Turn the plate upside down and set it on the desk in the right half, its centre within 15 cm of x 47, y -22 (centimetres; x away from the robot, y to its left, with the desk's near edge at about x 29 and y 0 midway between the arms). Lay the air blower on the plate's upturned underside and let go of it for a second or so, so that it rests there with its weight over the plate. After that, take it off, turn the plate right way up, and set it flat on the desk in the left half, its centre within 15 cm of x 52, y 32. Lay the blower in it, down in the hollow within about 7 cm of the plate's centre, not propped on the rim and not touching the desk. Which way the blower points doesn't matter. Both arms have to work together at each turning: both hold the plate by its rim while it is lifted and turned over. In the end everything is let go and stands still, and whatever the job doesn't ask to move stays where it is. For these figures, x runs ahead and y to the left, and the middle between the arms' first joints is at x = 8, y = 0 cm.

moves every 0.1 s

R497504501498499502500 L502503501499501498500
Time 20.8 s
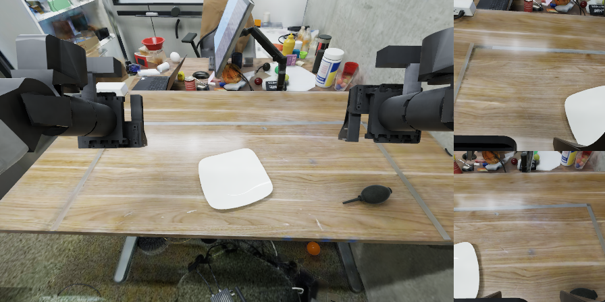C547 R571577330501564577600502497074 L442581331501567574600498501074

R495507503497498504500 L504506502497501495500
R488516507493495510489 L510514504494503489489
R481525510489492515489 L515522506491504484488
R477536512485490520489 L518531508487505479488
R474541511482489522494 L521534508486505476495
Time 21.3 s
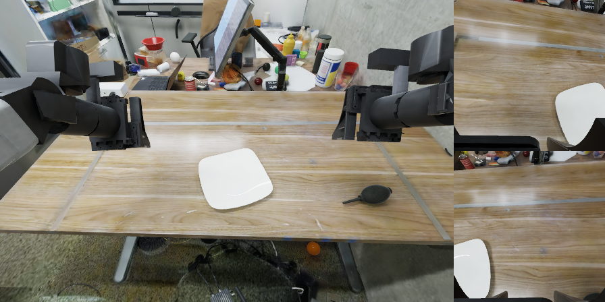C547 R566582334488568572599513504054 L445586333512571569599485498054

R471540509482489524488 L524533508486506474488
R469537508482488525495 L526530507486506474495
R469536506482488525487 L527529508487506473487
R469536505481488526495 L526528508487506473495
R469536504480489526492 L525527509488506473491
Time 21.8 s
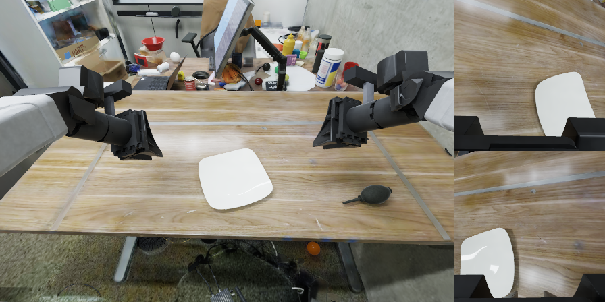C547 R557595341460573556591540513034 L453599336538575554590456497033

R469536502480489526500 L524526509488506473500
R470535501479489526500 L525525509488506473500
R471534500479489526500 L524524510488506473500
R472533500479489525500 L524523510488505473500
R472533499479489525500 L522523509488505474500
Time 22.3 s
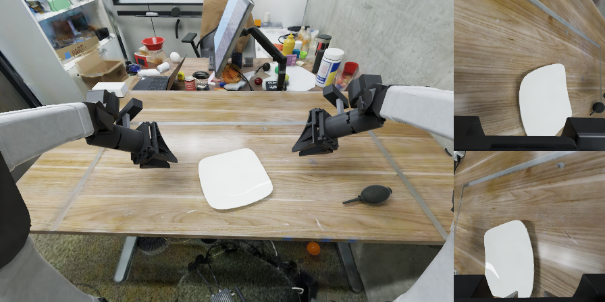C547 R547608347434567535574566514032 L461610339563567538573431500031

R473532497479489524500 L521523508488505474500
R475529496480489523500 L519520507489504476500
R479523493483490519500 L515516506491503480500
R482518491485492517500 L512512504492502483500
R483514490486493514500 L510509505493502485500
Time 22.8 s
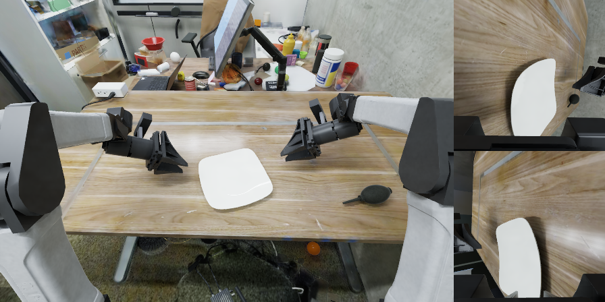C547 R541617350418554519557582510032 L467617342579554528555417506031

R484514490487493513500 L509510504494501487500
R485515490487494511500 L508511502494501489500
R487515489487495510500 L507511500493501490500
R490513488488496508500 L506510500494501492500
R491513489489496507500 L505510501494501492500
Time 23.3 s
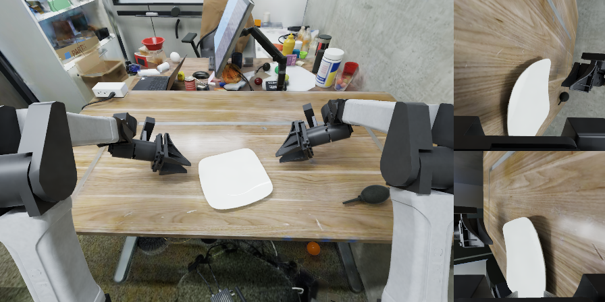C547 R537620351413547512548587508032 L469620343585547524547412508031

R491513490489496507500 L505510500494501492500
R490515491489496507500 L506511500493501492500
R491514489489497506500 L505510498494501494500
R493513488490497505500 L504508498494500495500
R494510488491498504500 L502506498495500496500
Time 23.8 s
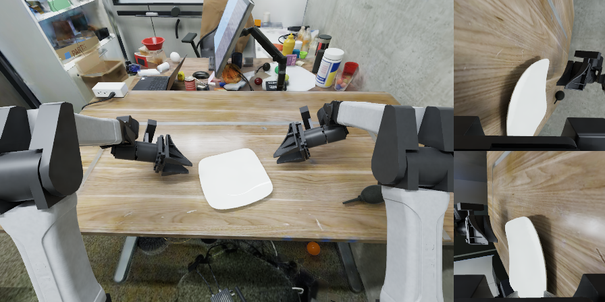C547 R536621352410544508544589507032 L470621344587543523542410509031

R495509489492498503500 L502506498495500497500
R496510489491499503500 L502507498495500497500
R496510489491499503500 L502508497495500497500
R496509491492499502500 L501508496495500498500
R497506494495499501500 L501504497496500499500
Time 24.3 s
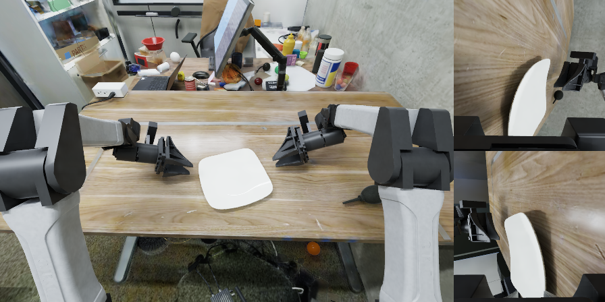C547 R535624350409542505542591502032 L470622344588542522540409511031

R499502497 L501501497
L500499498
R501498501 L500499498
R501499502 L500500498
R501499502 L500500498
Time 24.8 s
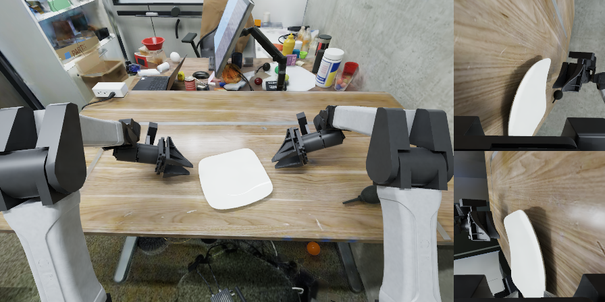C547 R534624349409542504542591501032 L470622344588542521540409512031

hold
hold
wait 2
R500502500 L501503500
R499504500 L501505500
R498510499 L501511500
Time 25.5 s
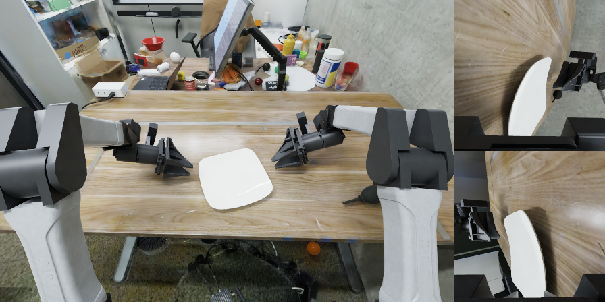C547 R534624349409542504542591501032 L470623343588542521540409514031

R496514499 L502515500
R496516499 L502515500
R495518499 L502515500503501500500
R495518499499499500500 L503514499503501500500
R495519499 L503515499503501500500
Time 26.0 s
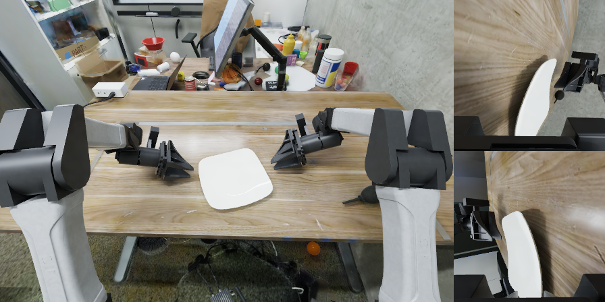C547 R534626349409542504542591502032 L470626344589542520539409515031

R495519498 L504515498503502501500
R496514499 L504512498503502500500
R496511500 L504512498503502501500
R496512499 L504512499504502501500
R497512499 L503510499505501501500
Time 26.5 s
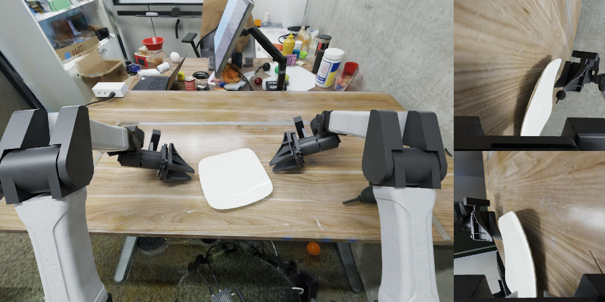C547 R533628349409542503542591502032 L471629343589542519539410516031

R497511498 L503509499505501501500
R497511497 L503507499504501501500
R497510497 L502506499504501501500
R497511497 L502505499504501501500
R497510497 L502505499504501501500
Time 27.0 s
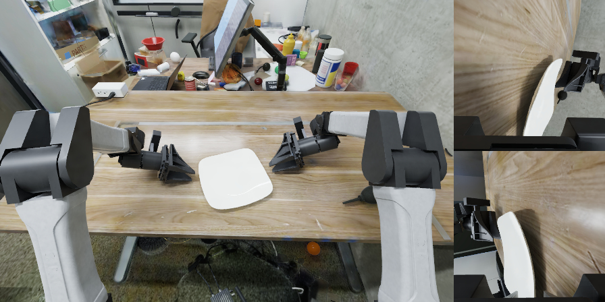C547 R533629349409542503542591503032 L471630343589542520540409515031

R497508498 L502504499503501500500
R498505499 L502502500
R499502500
hold
hold
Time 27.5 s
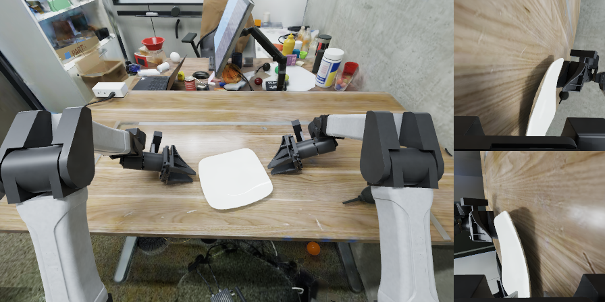C547 R532631349409542503542591501032 L471631343589542520540409513031

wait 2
R498499499500499500500 L503499499500501500500
R496499498 L506500498
R491500497500497500500 L513500495500503500500
R487499495500496500500 L518500494500505500500
R484499494500495500500 L520498494500506500500
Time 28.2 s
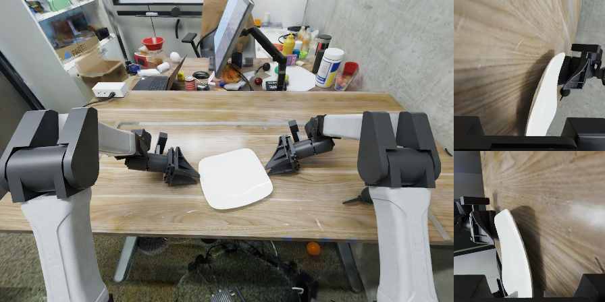C547 R529631348409542500542591502032 L476632341589542516540409511031

R484499494500495500500 L520497495500506500500
R487499495500496500500 L516497496500505500500
R490499496500497500500 L513497497500504500500
R495499498 L507497499
R498500499 L503497501
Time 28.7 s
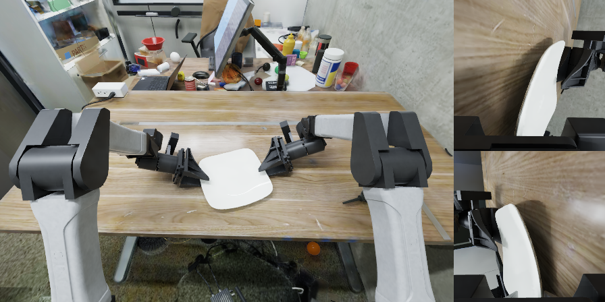C547 R525631346409542496541591504032 L482632339590542510541409508031

R501501500500499500477 L499499503500499500477
R502503500500500500477 L498501503500499500477
R503504501500500500480 L497503503500499500481
R503504501501500500495 L496505503500499500495
R504502501502500500495 L496503504501499500495
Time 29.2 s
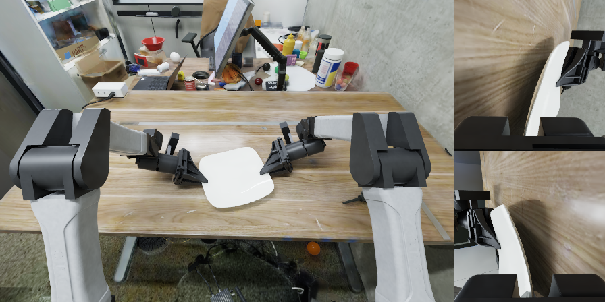C547 R525633346409542496541591504005 L482632339590542510541409508005

R505500501503500501495 L496500504503499500495
R506488501509499502495 L499489506509502499495
R507478500514498503495 L501478508516504499495
R507472501517498503495 L501473510519505498495
R508466503519498502495 L501469511520505498496
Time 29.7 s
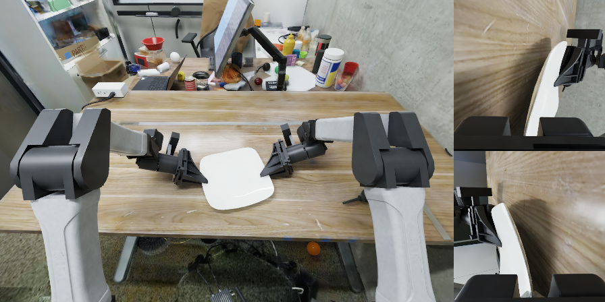C547 R525633344408539496538592507005 L482632339591541510541409502004

R507468506517499501496 L501470511517503499496
R506474507514499500496 L500475511513502500496
R506480507511500500496 L500480509510501500496
R506484505509500499496 L500483508508501500496
R506483505508500499496 L500484508507501500496
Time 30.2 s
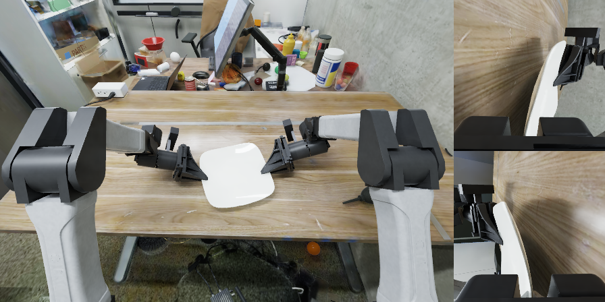C547 R525629344407537498536592515005 L482629340592539511540408493004

R506483505508500499496 L500483508507501500496
R506484505507500499496 L500484508507500500496
R505487504505500499496 L500487507505500500496
R504494502 L499493504
R503500501 L498499503
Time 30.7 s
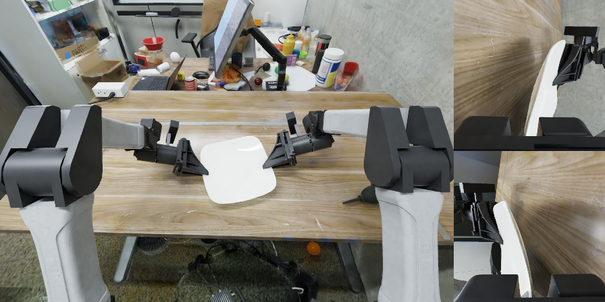C547 R526624346407537501536590523004 L483624341592537512539409486004

R502503500 L498502501
R501503500 L499502500
R501503500 L498502500
R501504500 L498503500
R501504500 L498503500
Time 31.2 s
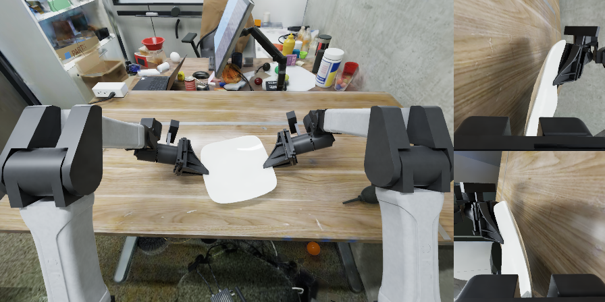C547 R526624346407537501536590523004 L483624342592537512538409485004

R501505500 L498503500
R501506499 L498503499
R501506499 L498504499
R501506499 L498504499
R501503499501500499496 L499500500501500501496
R502500499503500500496 L500497501504501501496
R505492500510499500496 L503490503510504500496
R507485500516499501496 L505483506517506500496
R510477501522498501496 L508475508523508499496
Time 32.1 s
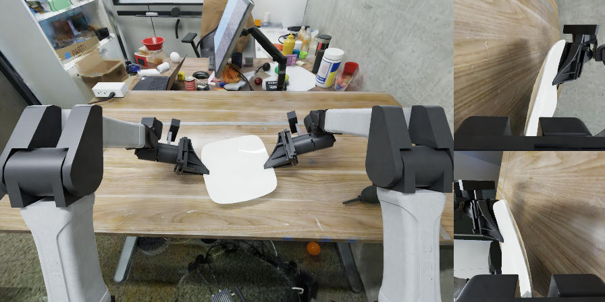C547 R527623345407537502536589527004 L484624342592537512538410479004

R512469503527498501496 L510468510528510499496
R513466506530498501497 L511463512531510498496
R513467506531498501497 L512464513533511498496
R514471506531497500497 L513468512532511497496
R514474506531497499497 L513470513533511497497
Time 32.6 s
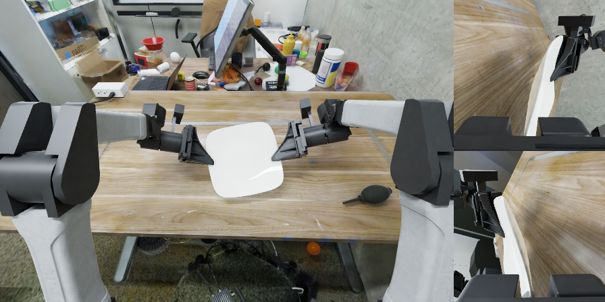C547 R532614346407535509535578551004 L488614345594532511533420450003

R514475506532497498497 L514472513533511498497
R514476506532497498497 L514471513534511498497
R515476507533497497497 L515470513534511497497
R515477508534497496497 L516470513534512497497
R515479508534497496498 L517471513534512497497
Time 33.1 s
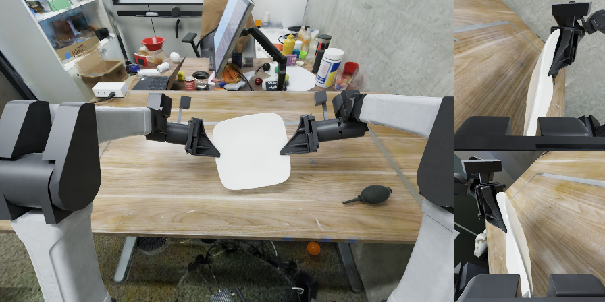C547 R537607347408535517536559573003 L493609348595529509525441423003

R515480508534497495498 L517472512534512496497
R515483509534497494498 L518473511534512496497
R515484508534497494498 L518473510534512496497
R515485508534496493498 L518474511534511496497
R515486509535496492498 L519474510535512496497
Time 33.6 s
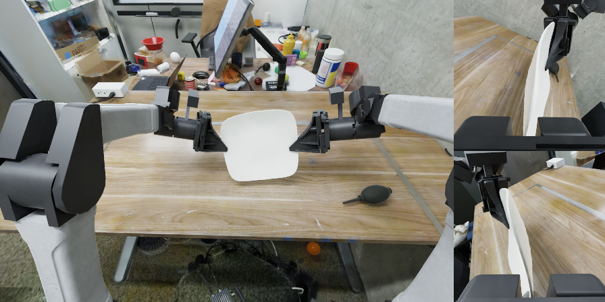C547 R543604348409534525536532587003 L499607351596526506514469406003

R515487510535496491498 L519475510535512496497
R514488508535496490498 L520477510535512496497
R514490509535496489498 L520478510535512496497
R514491509535496489497 L520479510535512496497
R514493509535496488497 L520483509535512497497
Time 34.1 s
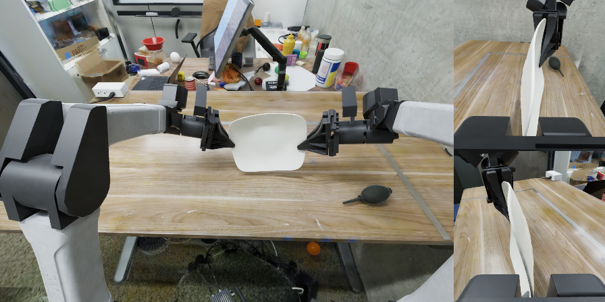C547 R549603349412533533535502594004 L504605354597524503503502400003

R514494510536495487497 L521486508535512497497
R514497510536495486497 L521489508535511497497
R514498510536495485497 L520493508535511497497
R514501508535496485496 L520498506534511497496
R514503507533496484496 L519503504534512498496
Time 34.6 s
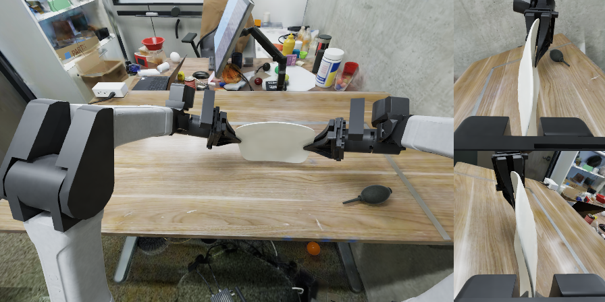C547 R553604350414532539528466590006 L509604357597525502493536407004

R513505507532496483495 L519508504534512498496
R513506508532496482495 L519511504534511499496
R513509507532497481494 L519516504534511499496
R513511506531497480494 L519519504533511500496
R512511506531498479493 L518521504533510500496
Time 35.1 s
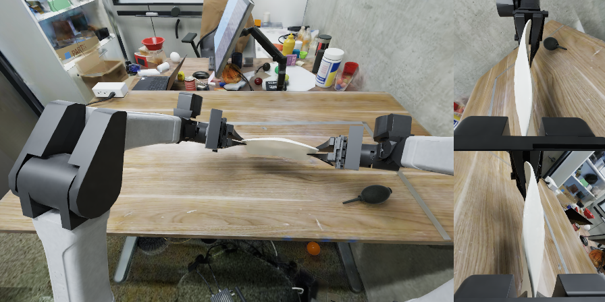C547 R558611350417533545517437576008 L513608358596526500483563425005

R512509507531498478493 L517521504534509501495
R510510506531498478492 L516523504534508501495
R510511507530498477492 L516524505534508502495
R508513507528498478491 L514525506532507502494
R506516506525498480491 L512526505529506502494
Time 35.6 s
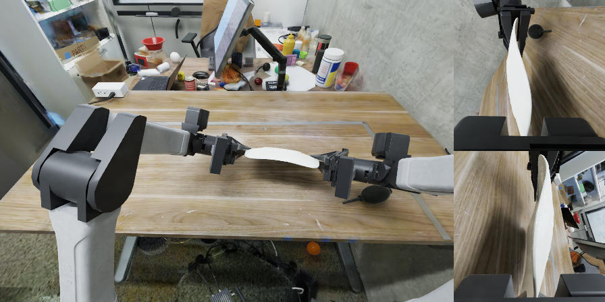C547 R561617351424537554499417556010 L517617359596529500475582449007

R503520505519498485514 L510525504523504501514
R501523503514498489510 L508525503518503501512
R500525502510499492521 L506527501511502501524
R497521500508498496508 L505531497506502501509
R500511502508499498507 L501532496503501500507
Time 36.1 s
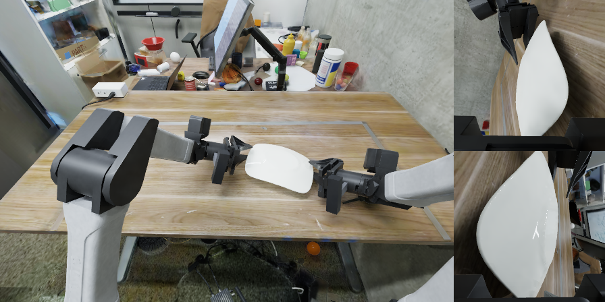C547 R564628351430541558490413549033 L518623362595530504474589464033

R504506502508500499500 L496530497501500500500
R513499501508502500500 L489522502501498500500
R517496500507503500500 L484516505501497500500
R513496498505502501500 L485512505501497500500
R510491497504502501500 L484507504501497500500
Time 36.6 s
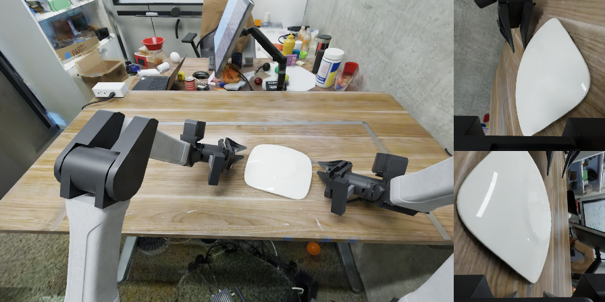C547 R573629352435540565491412546032 L513625365595530509475590464031

R509486496503502501500 L484502503500497500500
R508482496503501501500 L487498501
R506478496503500501500 L490494500499498500500
R498480497503499502500 L496495496
R493484498503497502500 L501495494
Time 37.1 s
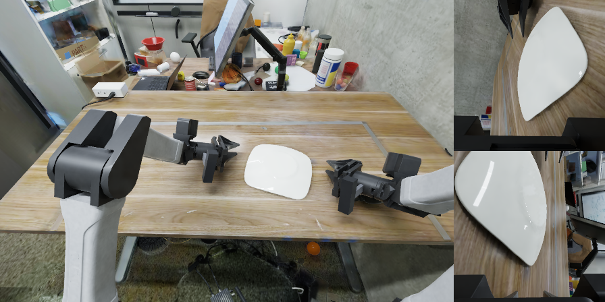C547 R578627352439540568493412546032 L508625368595530513477590464031

R491487499503497502500 L502496493
R490488499503497502500 L502497493
R491488499503497502500 L502497492
R491488499503497502500 L502498492
R491489499502497502500 L502498493
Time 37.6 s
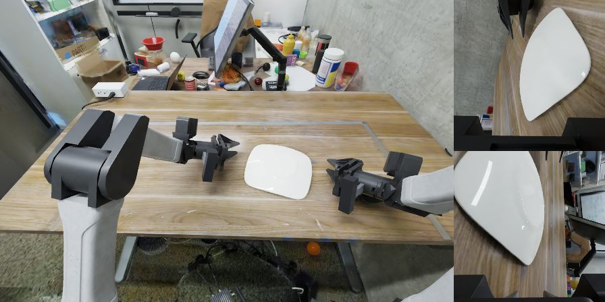C547 R578625352439540569492411545032 L508623368595529513477590464031

R491492498502497502500 L502502493
R492497497500497503500 L502505494
R493501497499498503500 L501506495
R495502497 L501504497
R496503497 L500502499
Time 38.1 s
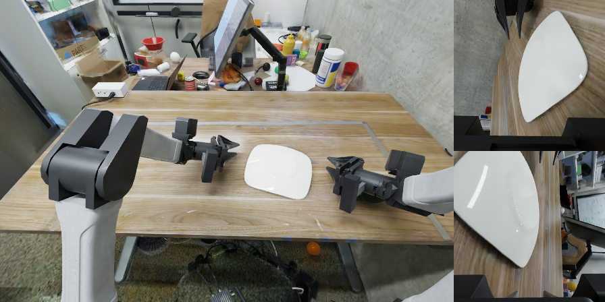C547 R577623352437538568493410543032 L507624367595530512477590463031

R497502498
R498502499
hold
hold
hold
R501498499500502501500 L499499499498498500500
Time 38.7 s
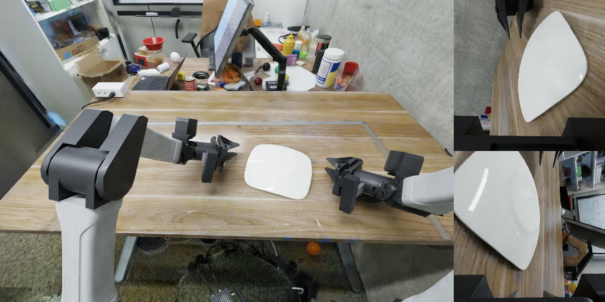C547 R576624351437538568494410544032 L507624366595530512477590462031

R502496498499505503500 L498498499496496499500
R504490498499511506505 L494496497492491499509
R508481500500516507505 L490489499490486499509
R513476502500521508507 L488481502489482499511
R517474504500525509500 L487476506489479498505
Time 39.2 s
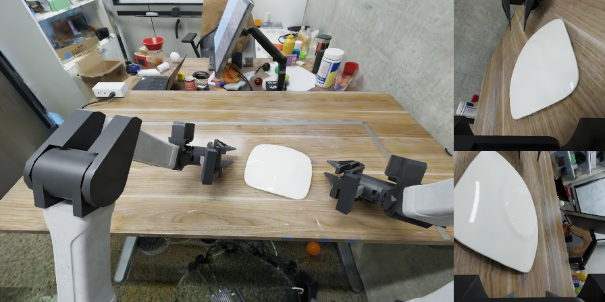C547 R575622347441536572510414550039 L504625362593533518482581444045

R519475504499528510507 L486477507487478498511
R520478503498529512505 L486481506486477498506
R521479503498530512507 L486484504484477498511
R522480502498530513505 L486486502484477499506
R522482500497530513507 L486487501483477499511
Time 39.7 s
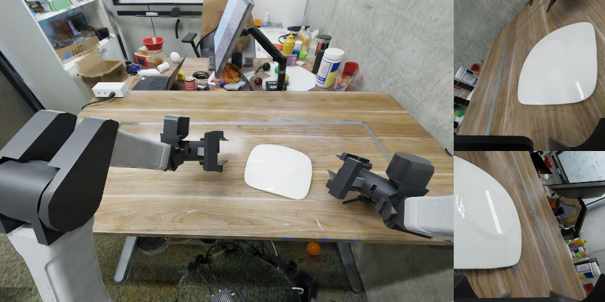C547 R578616346459533585537421549049 L498619361587537534499569427063

R522483499497531513500 L485489499481477499506
R522486497496531513507 L484494496479476499510
R521490495495531514500 L483498493477476499505
R521496492493531515507 L483501491476476499500
R521501489491531516500 L482501491476477499500
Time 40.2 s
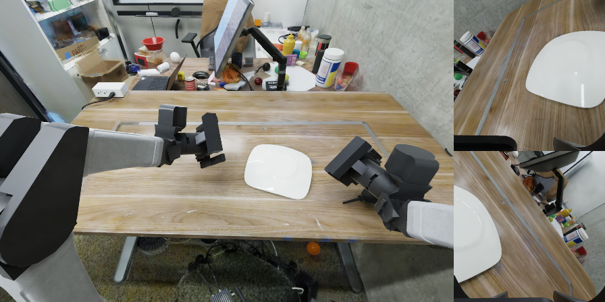C547 R581608345481530593562430535059 L493614360577544546521551416074

R521503488490531516507 L482499491476477499500
R521502489491531515500 L483495493477477500500
R521499490491531515507 L483489496479476499500
R521495492493531514500 L484485497480476499500
R522493492493531514507 L484486495480476499500
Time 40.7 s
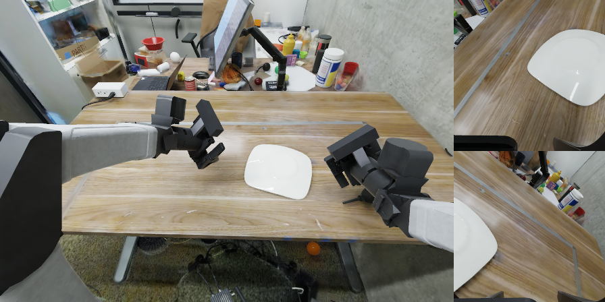C547 R584609341503538592582447519069 L487613357565557550544526414074

R521493491493531514500 L483487495480476499500
R520496490493530514505 L483488493479476500500
R518497488493530514500 L482488492479476500500
R517498487493530514500 L482488493481478500500
R517498487493530514500 L483491493482479500500
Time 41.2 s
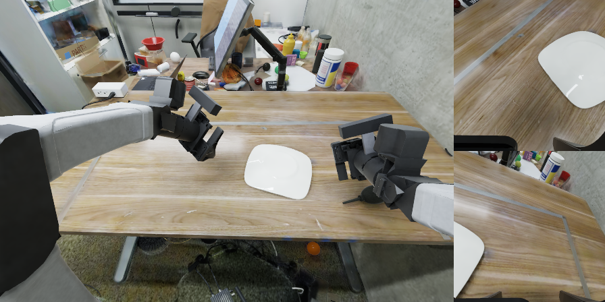C547 R588608338523547585593464495073 L482609354553569550564507423074

R517497487493530513500 L487494493485483500500
R516499487493530513500 L488497496489487500500
R515503486492529513500 L490500499493491501500
R514508485490529514500 L492501501495493501500
R514512484489529514500 L494499505498495501500
